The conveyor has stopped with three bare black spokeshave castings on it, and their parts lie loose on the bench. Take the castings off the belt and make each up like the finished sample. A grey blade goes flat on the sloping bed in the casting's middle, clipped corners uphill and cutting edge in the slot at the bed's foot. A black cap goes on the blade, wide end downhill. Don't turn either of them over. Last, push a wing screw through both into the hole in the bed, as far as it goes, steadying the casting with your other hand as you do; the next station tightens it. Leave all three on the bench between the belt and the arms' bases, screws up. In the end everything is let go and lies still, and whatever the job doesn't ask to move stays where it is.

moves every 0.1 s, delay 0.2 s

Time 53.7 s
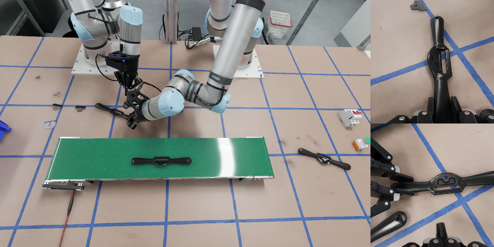C560 R443664377483589458411504545000 L447676355438574526538499593024

R513510517531511484540
R514510519534512483528
R513509516529510486514
R510507513523508489510
R507504508515505493506
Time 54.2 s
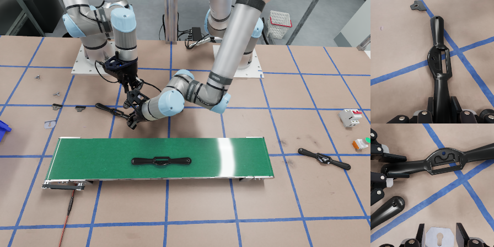C560 R446667381493598483415503553042 L447676355438574526538499593024

R504502505509503496500
R502501502505502498500
hold
hold
hold
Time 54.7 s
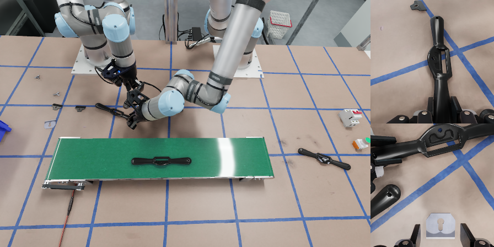C560 R448669384499600499418500558050 L447676355438574526538499593024

hold
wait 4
R499507500
R498514501
R498521501
R497526501
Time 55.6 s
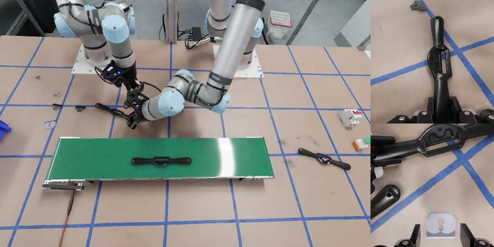C560 R448669384500600500419500558050 L447676355438574526538499593024

R498524501
R498521501
R499515501
R499511501
R499507501
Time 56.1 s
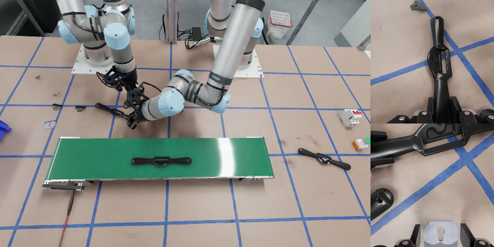C560 R447675384500600500419500558050 L447676355438574526538499593024

R499504501
R500502501
hold
hold
hold
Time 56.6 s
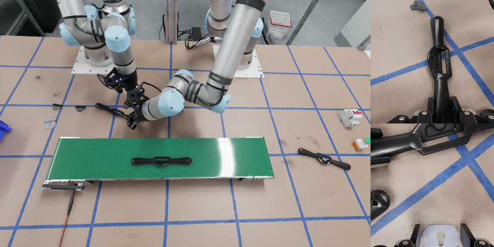C560 R447677384500600500419500558050 L447676355438574526538499593024

R500497500
R500493500
R500493500
R500494500
R500498499
R500502499
R500504499
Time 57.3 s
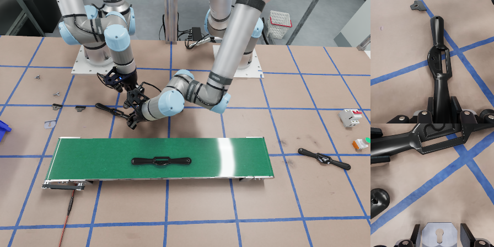C560 R447677384500600500419500558050 L447676355438574526538499593024

R500505499
R500504500
R500502500
hold
hold
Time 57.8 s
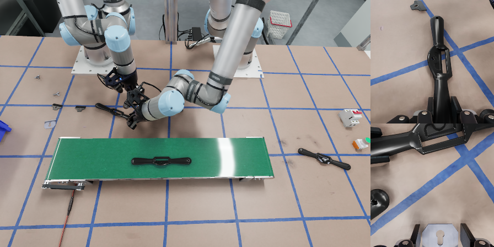C560 R447677384500600500419500558050 L447676355438574526538499593024

hold
R500500500500500500486
R500500500500500500486
R500500500500500500486
hold
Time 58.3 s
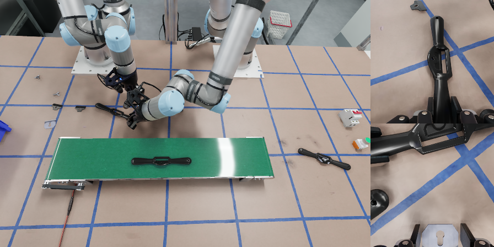C560 R447678384500600500419500558050 L447676355438574526538499593024

R500500500500500500492
R500500500500500500493
R500491500500500500460
R500483500500500500460
R497477497496498502460
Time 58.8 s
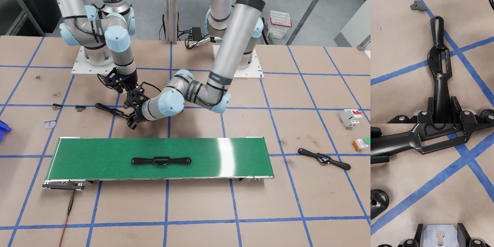C560 R447678384500600500419500558043 L447676355438574526538499593024

R495473493492497503490
R493475490489495505490
R491477487486494506490
R490481487485494507490
R489484486484494507490
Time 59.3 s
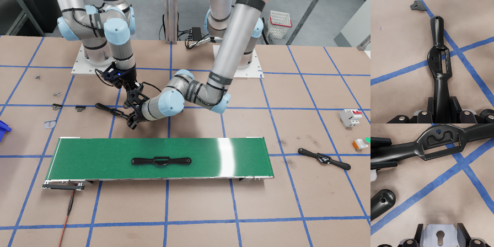C560 R446672383498600495418501557043 L447676355438574526538499593024

R489487486484494508490
R489489486484493508490
R489490486484493508490
R489492486484493508490
R489493486484493509490
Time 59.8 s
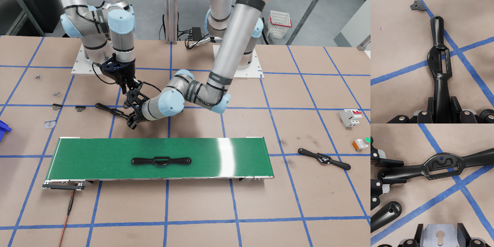C560 R443667379491598481414503551043 L447676355438574526538499593024

R489493486484494509490
R489493486484494509490
R489492486484494510490
R489491486485494510490
R489491486485494510490
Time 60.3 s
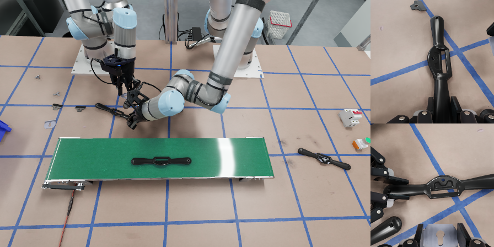C560 R440665374484591462410503544043 L447676355438574526538499593024

R489491488486495509490
R490492489487495508490
R492493492490496506490
R494495494493497505490
R496496496495498503490
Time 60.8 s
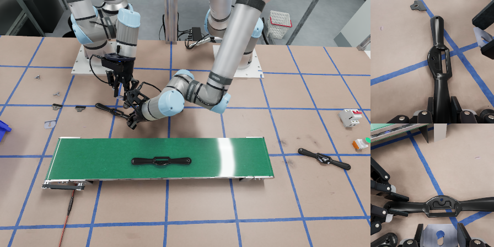C560 R437663371479583449408500539043 L447676355438574526538499593024

R498498498497499502490
R499499499
hold
hold
hold
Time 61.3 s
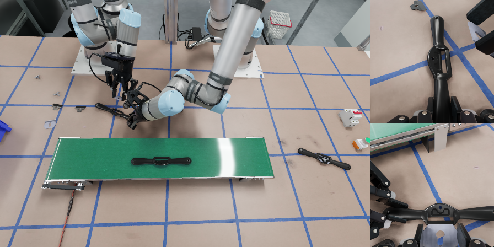C560 R435661369477579443407499537043 L447676355438574526538499593024

hold
hold
R499501497
R498503494500499499490
R495507488499497497490
R492510483499496495490
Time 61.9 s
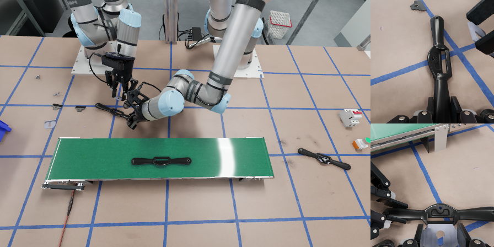C560 R435661369477579443407499537043 L447676355438574526538499593024

R490512479498495494490
R489513477498494494490
R489515476498494494490
R488516475498494494490
R490517478498495495490
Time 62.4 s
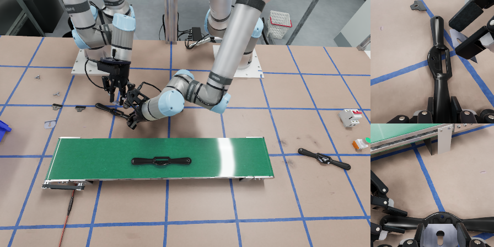C560 R433664364483579441406503533043 L447676355438574526538499593024

R492517482499497497490
R494513488
R495510492
R496507495500501501490
R496504497501503503490
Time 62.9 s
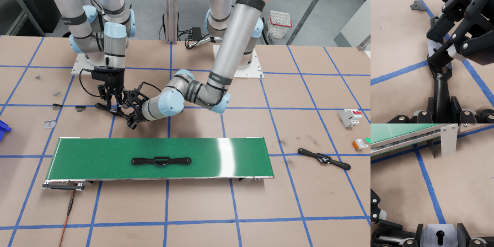C560 R430669358489579439404508528043 L447676355438574526538499593024

R497504497502505506490
R497504497503507508490
R498504496503507508490
R499504495503507508490
R499503496502505506490
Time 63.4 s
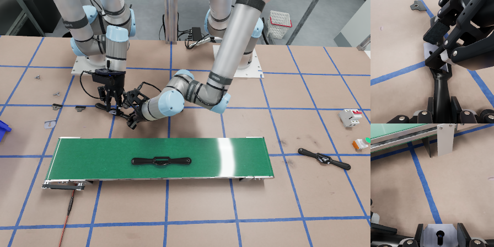C560 R429671357483579441405504531043 L447676355438574526538499593024

R500502497501503504490
R500501498
hold
hold
hold
